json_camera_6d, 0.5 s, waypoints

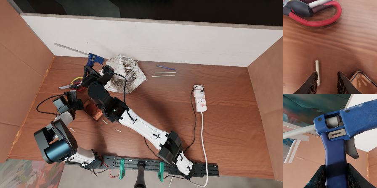R -237 -111 597, -48 -82 32, 31 18 93, 23. L -431 44 921, -6 -36 93, 99 -10 3, 20. Camera 914, 0 -40 -92
{"right": {"position": [-0.237, -0.111, 0.597], "rotation": [0.819, -0.547, -0.172, 0.314, 0.176, 0.933], "gripper": 0.023}, "left": {"position": [-0.431, 0.044, 0.921], "rotation": [-0.085, -0.928, -0.363, 0.995, -0.101, 0.026], "gripper": 0.020}}

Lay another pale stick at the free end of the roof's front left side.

{"right": {"position": [-0.237, -0.111, 0.598], "rotation": [0.819, -0.547, -0.172, 0.314, 0.177, 0.933], "gripper": 0.000}, "left": {"position": [-0.443, 0.059, 0.930], "rotation": [-0.151, -0.918, -0.367, 0.978, -0.194, 0.081], "gripper": 0.021}}
